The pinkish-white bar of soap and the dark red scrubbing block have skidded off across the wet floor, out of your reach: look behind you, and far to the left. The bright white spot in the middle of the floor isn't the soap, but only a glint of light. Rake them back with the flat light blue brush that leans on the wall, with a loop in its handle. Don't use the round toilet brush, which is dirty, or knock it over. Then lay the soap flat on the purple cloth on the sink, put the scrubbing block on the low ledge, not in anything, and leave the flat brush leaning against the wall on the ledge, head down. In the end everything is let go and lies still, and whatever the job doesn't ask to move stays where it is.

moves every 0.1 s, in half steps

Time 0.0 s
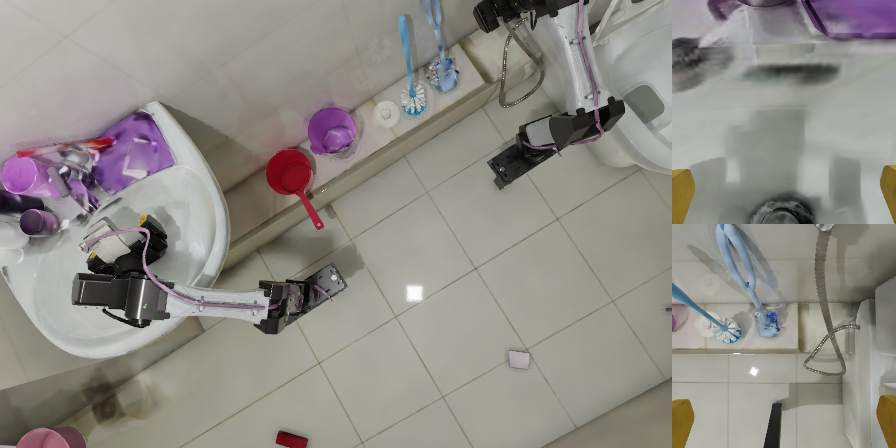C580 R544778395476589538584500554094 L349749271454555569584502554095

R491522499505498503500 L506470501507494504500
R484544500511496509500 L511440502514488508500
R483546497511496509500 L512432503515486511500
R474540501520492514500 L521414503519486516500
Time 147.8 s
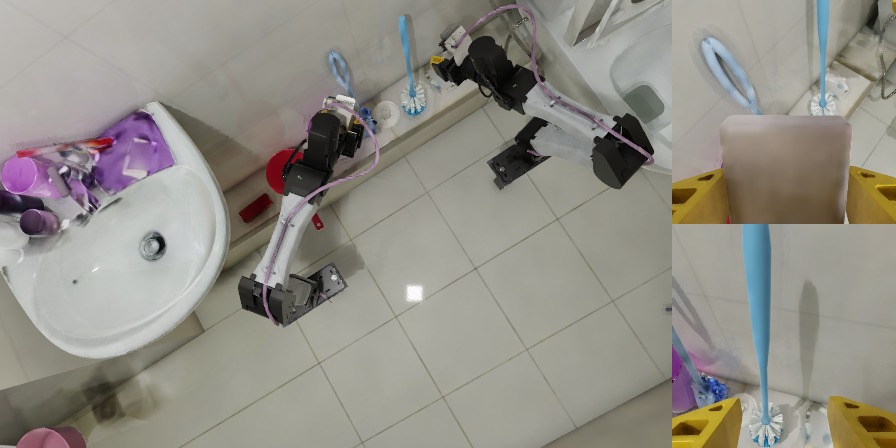C580 R513811384437549560568499573044 L457787339518566573596505471054

L405362496518472497500
L403364487520472498500
L402364482520472498500
L400366474522472499500
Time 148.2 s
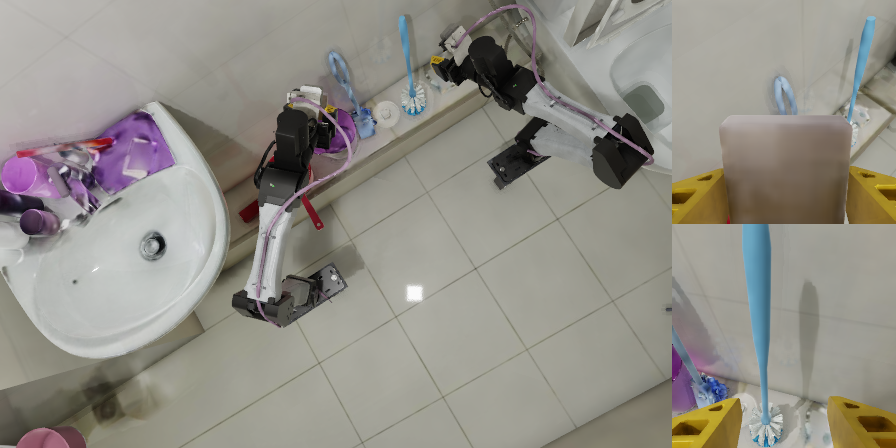C580 R513811384437549560568499573044 L443767340509558581599505485054

L398366468522470499500
L394372459522468499500
L392376451522466499500
L387384443521464500500
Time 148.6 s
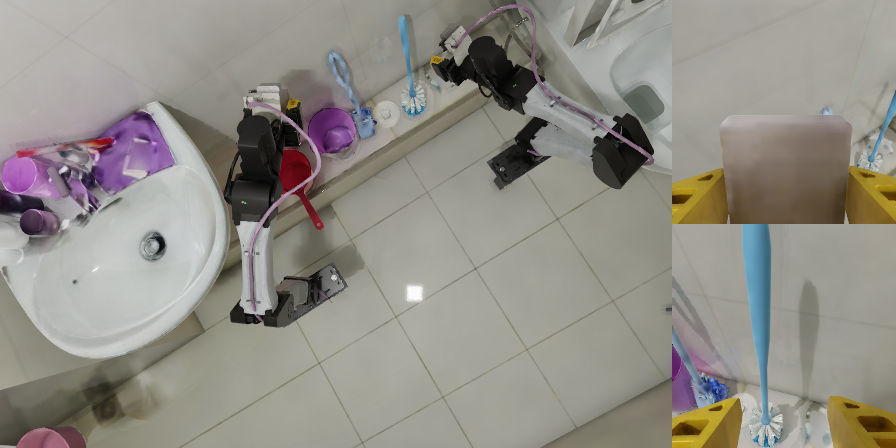C580 R513811384437549560568499573044 L427748336496549587600505502054

L384390437521462500500
L393410442518464501500
L405430449513466501500
L415444455509468501500
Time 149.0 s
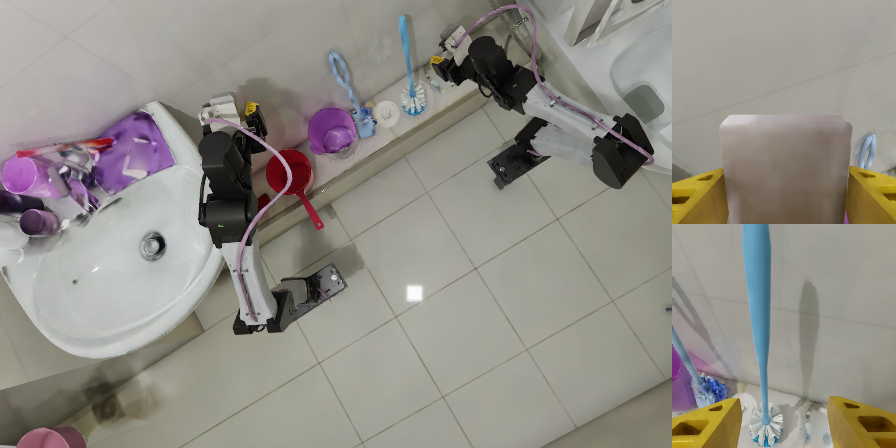C580 R513811384437549560568499573044 L410734329480542589598504520054

L439460469506476501500
L437466473506476501500
L430476473504476500500
L416470469506472501500
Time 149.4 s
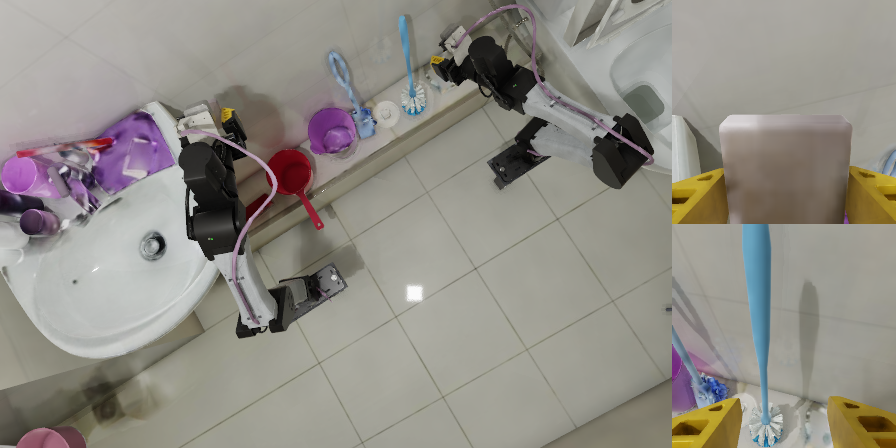C580 R513811384437549560568499573044 L400729323468539586594504533054

L436470474508478502500
L443468471511480502500
L438470468509478501500
L422464459512474500500
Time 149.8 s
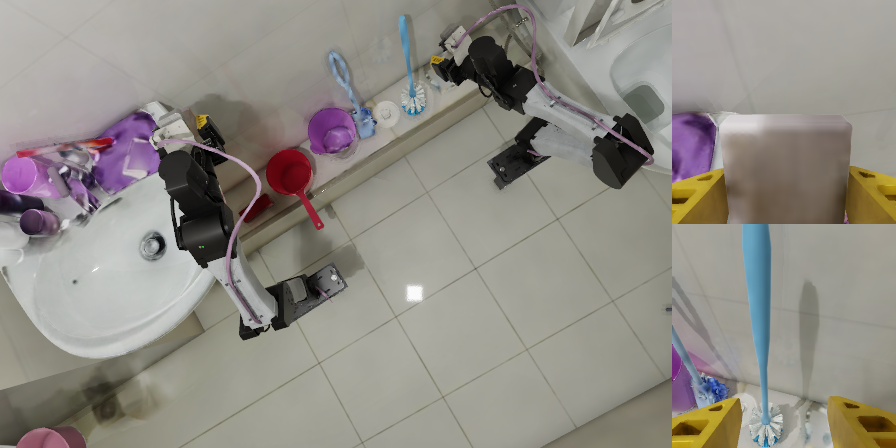C580 R513811384437549560568499573044 L389725318457537583589503545054

L444468469512482500500
L445474470512484500500
L440478472512484500500
L433472468513480501500
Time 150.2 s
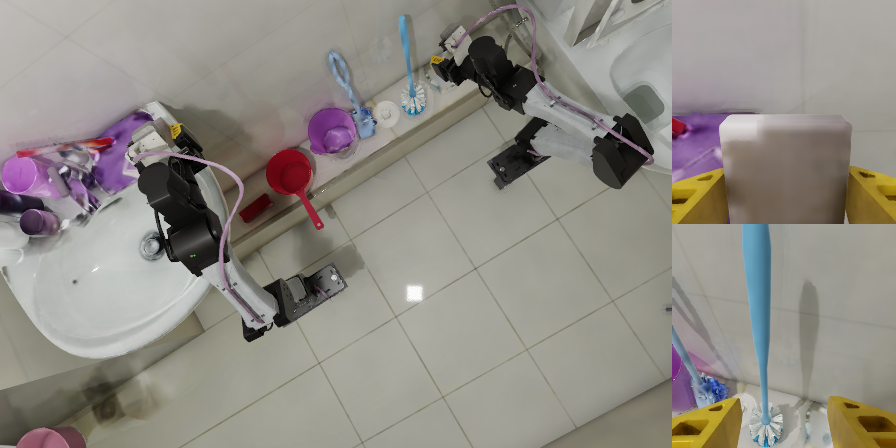C580 R513811384437549560568499573044 L381723313450535579585501553054

L431478467511480502500
L435482469508482502500
L451488481506488501500
L455496494500494500500
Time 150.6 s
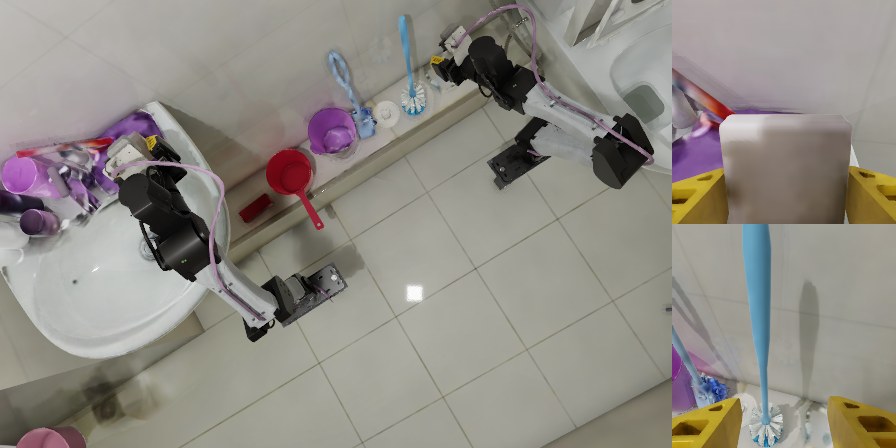C580 R513811384437549560568499573044 L369722307440535572577500564054

L461504503497500498500
L460508502492502498500
L467518501490502497500
L476516502491504495500
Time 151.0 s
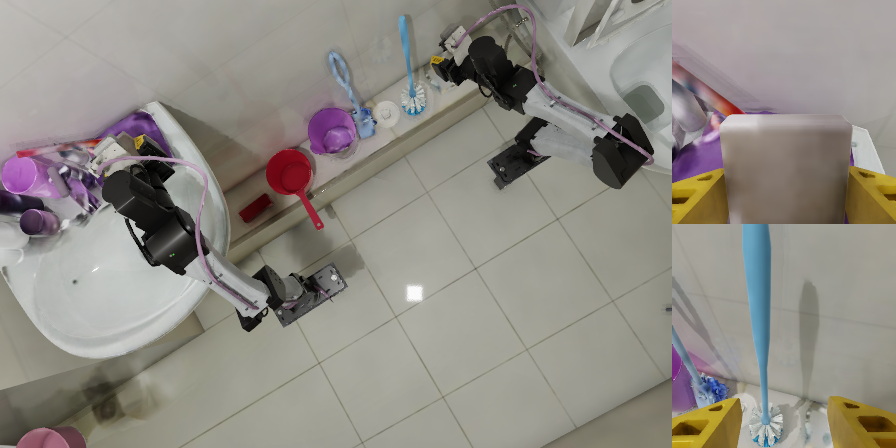C580 R513811384437549560568499573044 L363725307440539570576499565054

L482514499493504496500
L485506498
L492502498
L496496500
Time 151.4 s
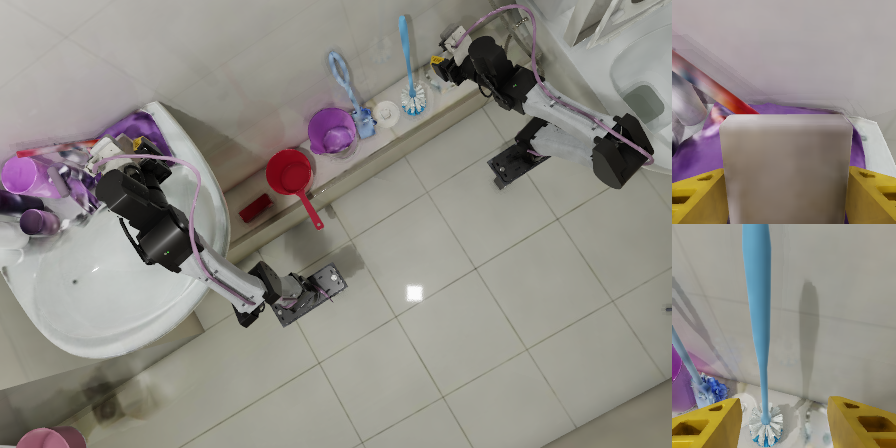C580 R513811384437549560568499573044 L361727307442543570577499564054

L499484497504500505500
L501472494508498510500
L501472494508498510500
L500476496507498508500
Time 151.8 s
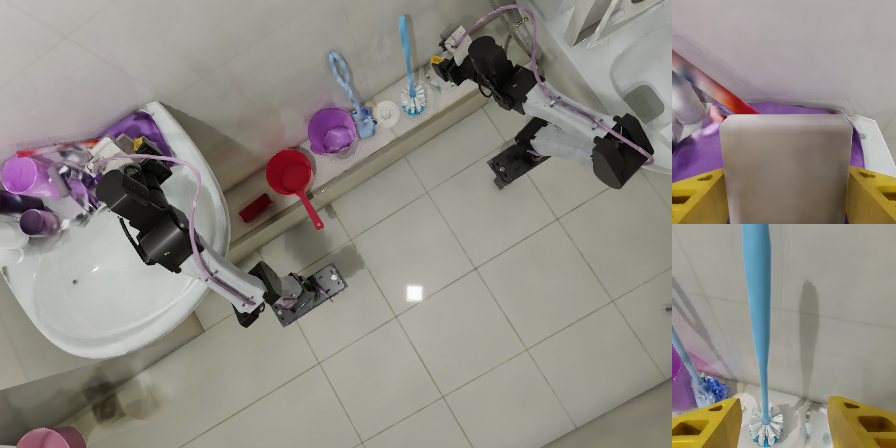C580 R513811384437549560568499573044 L361727307442543570577499564054

L499474495507498508500
L500474493507498508500
L500474493508498510500
L499476495507498508500
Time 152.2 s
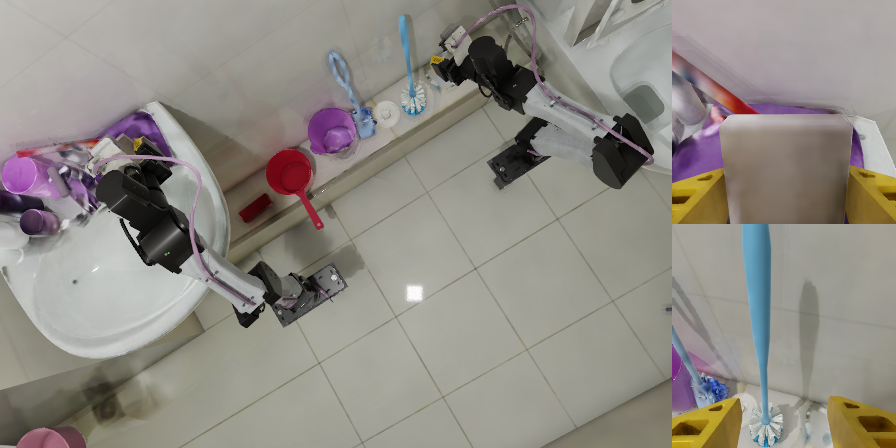C580 R513811384437549560568499573044 L361727307442543570577499564054

L499476495508498507500
L499472495507498508500
L499474495507498508500
L496478495506498506500
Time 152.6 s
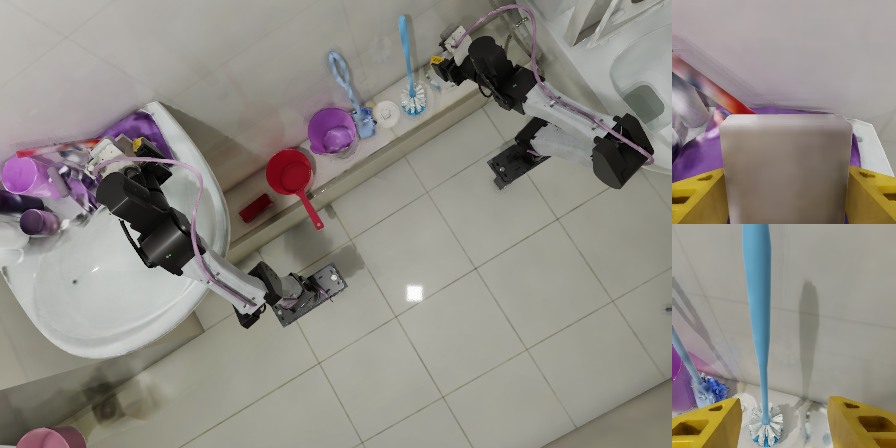C580 R513811384437549560568499573044 L362725306442541570577499564054

L494488499504498505500
L494488499504498505500
L496490500504500505500
L496488500504500505500
